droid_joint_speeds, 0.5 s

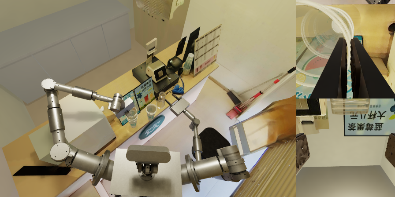R joints 104 -113 -70 -73 97 49 77, 577 -172 238, 71 70 1, -70 71 1, 78. L joints -5 52 -6 -118 -92 68 41, 370 168 301, 8 -7 -99, -68 72 -10, 3. Camera -117 7 1362, 51 1 -86, 5 -100 2

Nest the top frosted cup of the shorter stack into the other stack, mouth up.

[0.00, 0.00, 0.00, 0.00, 0.00, 0.00, 0.00, 0.00, -0.05, -0.03, -0.05, 0.00, -0.09, 0.05, 0.02, 0.24]
